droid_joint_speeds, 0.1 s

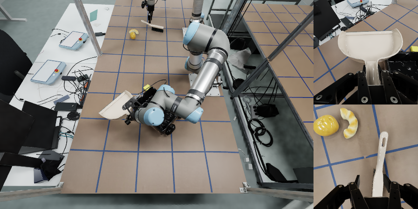R joints 69 -84 116 -126 -89 -9, 509 -418 121, 4 0 -100, -20 -98 -1, 60. L joints -30 -118 -73 -86 52 103, 589 790 251, 45 -38 -81, -64 -77 0, 30. Camera 453 1132 999, -3 -48 -87, -100 -1 3

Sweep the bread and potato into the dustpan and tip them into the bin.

[-0.01, -0.01, 0.01, -0.01, 0.01, -0.04, 0.31, 0.00, 0.00, 0.00, 0.00, 0.00, 0.00, 1.00]
